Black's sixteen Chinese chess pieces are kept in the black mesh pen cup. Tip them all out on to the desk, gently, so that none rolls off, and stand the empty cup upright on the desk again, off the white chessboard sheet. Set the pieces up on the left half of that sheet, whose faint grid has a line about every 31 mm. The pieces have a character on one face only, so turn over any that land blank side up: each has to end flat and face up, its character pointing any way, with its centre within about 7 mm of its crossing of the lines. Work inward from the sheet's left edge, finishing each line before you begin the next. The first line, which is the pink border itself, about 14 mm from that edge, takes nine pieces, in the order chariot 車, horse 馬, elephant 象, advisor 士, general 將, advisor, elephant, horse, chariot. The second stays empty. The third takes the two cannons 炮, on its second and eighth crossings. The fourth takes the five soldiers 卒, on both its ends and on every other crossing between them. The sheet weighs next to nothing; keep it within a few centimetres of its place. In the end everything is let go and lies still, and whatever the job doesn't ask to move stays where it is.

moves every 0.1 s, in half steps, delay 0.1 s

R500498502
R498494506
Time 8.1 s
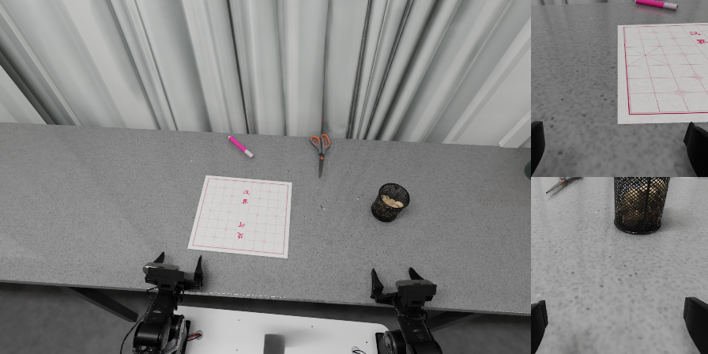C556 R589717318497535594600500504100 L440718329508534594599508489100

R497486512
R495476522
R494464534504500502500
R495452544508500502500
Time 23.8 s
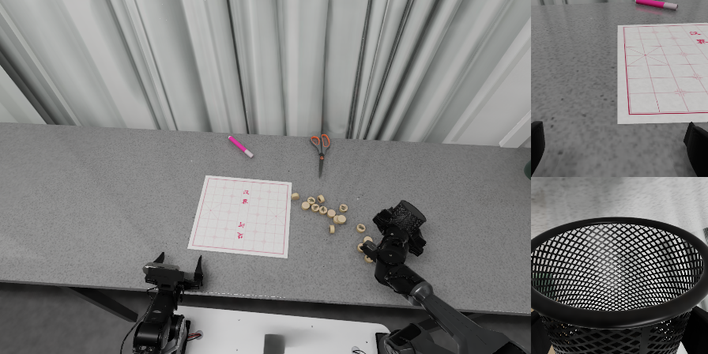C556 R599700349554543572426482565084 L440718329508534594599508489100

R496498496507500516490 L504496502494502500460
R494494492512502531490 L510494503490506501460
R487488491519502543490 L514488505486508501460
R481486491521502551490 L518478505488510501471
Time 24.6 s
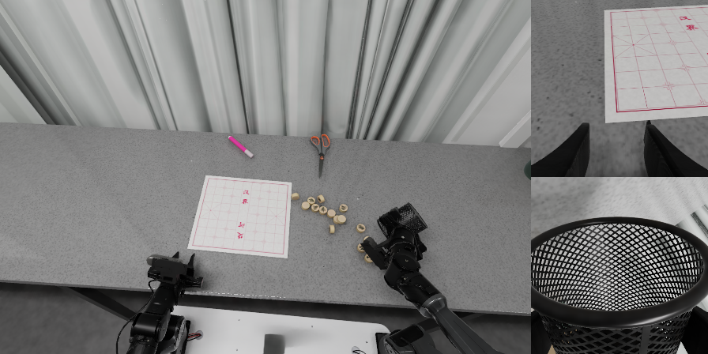C556 R598698346543549576440453565084 L443717329513545588598508482037

R458480505523496557490 L523478513486510501500
R454480507524496559490 L525476515486510501500
R450480509524496559490 L525476515486510501500
R449478511522494561490 L527478516486510499500
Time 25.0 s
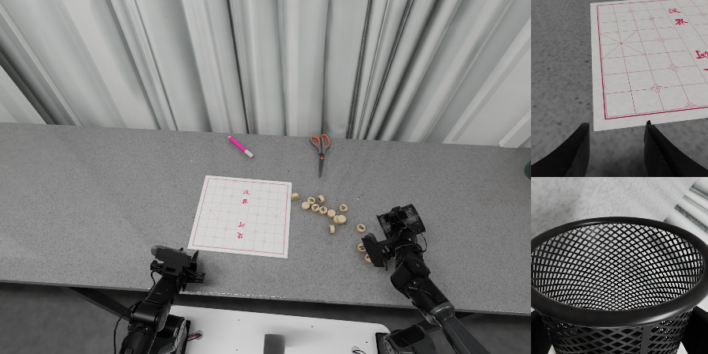C556 R596697346534551579456434562084 L446715331517553583597507476037

R447478515522494561490 L527478516488510499500
R445476517522494563490 L529480518488510501500
R443472521524496563490 L531480518486510501500
R443470523524496565490 L531480518486510501500
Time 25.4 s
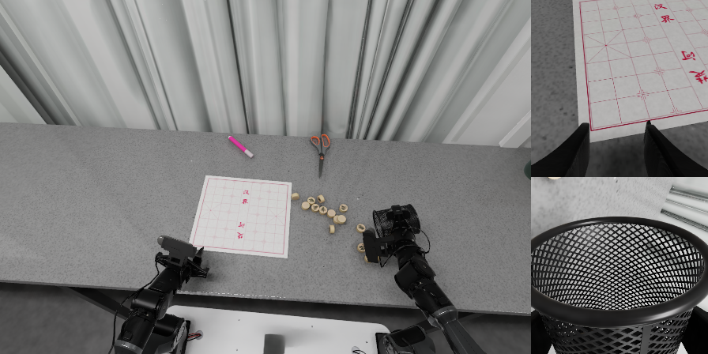C556 R592696347524553581477422558084 L451713334521559578595506470037

R444468527524496567490 L529480520486510501500
R444468529524496567490 L531480522488510503500
R444468533524496567490 L535480522488512503500
R446470537522498569490 L537480522488512501500
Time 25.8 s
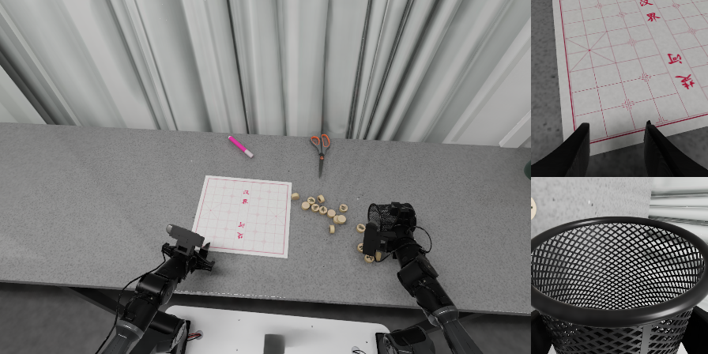C556 R589695349514552584501415552084 L455711337524565572593505464037

R448470541522498569490 L537482522488512503500
R453468543522500569490 L541484520488512503500
R457464547524502571490 L545484519488512501500
R461460548526504571490 L543484521488512501500
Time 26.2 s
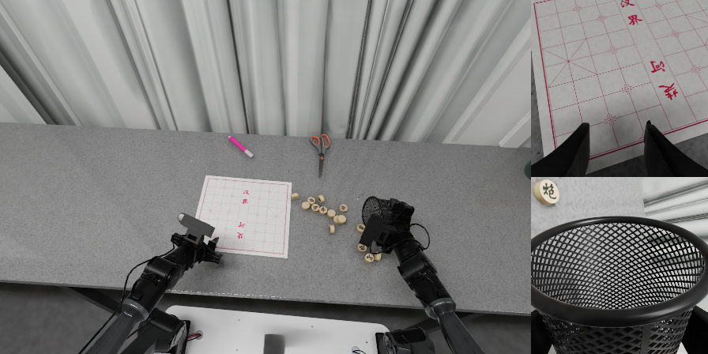C556 R587697353506552585526417549084 L461710341527571565590504457037

R467456552528506570490 L543484521488512503500
R473454554530508570490 L547484519488514503500
R479450553530510568490 L549486515490512503500
R485448553532512568490 L549484513490512503500
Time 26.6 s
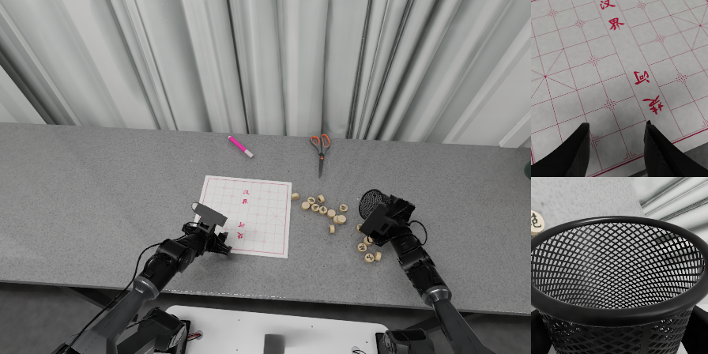C556 R587700358501551586550425544084 L468710345529576558587504451037

R491444553534514566490 L549486513492512500500
R497440554536516566490 L547486513492512502500
R505438556540518564490 L547486511492512502500
R511434555542520562490 L549484509492512502500
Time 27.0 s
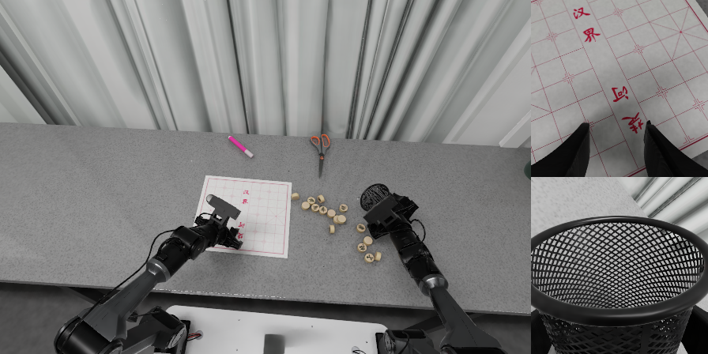C556 R589703363499550587571439535084 L476710348531580551584503446037

R519432555544522559490 L549484507492512500500
R527430552544526559490 L548484505494510500500
R535428552548528557490 L548484503494510500500
R541424552549530555490 L548484501494510500500
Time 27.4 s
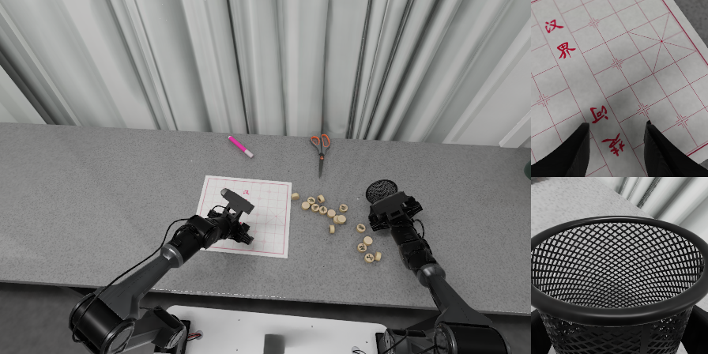C556 R593707368501547588587456523084 L484711351532583546580502440037

R551420549553532551490 L548482499494510500500
R557420547553534549490 L548482499496510500500
R561416540555534545490 L544480497496510500500
R558414537554532539490 L538478496496508500500
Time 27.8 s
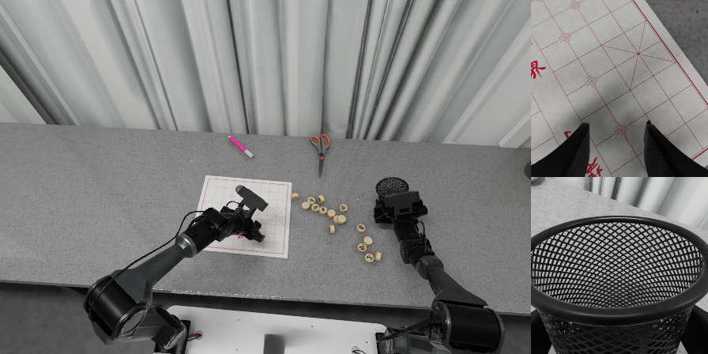C556 R600710373507543590597475505084 L493712352533585541576501435037

R554410533554528531490 L530476494498508500500
R548408527552524525490 L525476490498506498500
R543404523551522519490 L519474489
R537402522549520517490 L515474489500504498500
